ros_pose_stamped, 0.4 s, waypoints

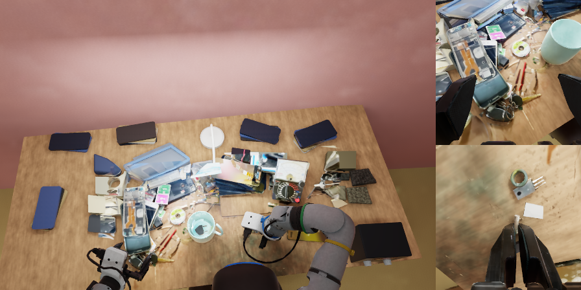R 213 -112 12, 0 4 -100, 90 -43 -1, 4. L 164 269 176, 75 -33 -57, -39 -92 3, 82. Camera 35 49 1030, 45 -2 -89, -6 -100 -1
right_pose: {position: {x: 0.2133, y: -0.1119, z: 0.0124}, orientation: {x: -0.845, y: -0.535, z: -0.011, w: 0.015}}
right_gripper: {position: 0.0039}
left_pose: {position: {x: 0.1644, y: 0.2687, z: 0.1757}, orientation: {x: 0.871, y: -0.168, z: 0.450, w: 0.105}}
left_gripper: {position: 0.0818}

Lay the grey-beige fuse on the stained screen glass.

right_pose: {position: {x: 0.2187, y: -0.1298, z: 0.0346}, orientation: {x: -0.816, y: -0.578, z: -0.015, w: 0.010}}
right_gripper: {position: 0.0000}
left_pose: {position: {x: 0.1644, y: 0.2687, z: 0.1758}, orientation: {x: 0.871, y: -0.168, z: 0.450, w: 0.104}}
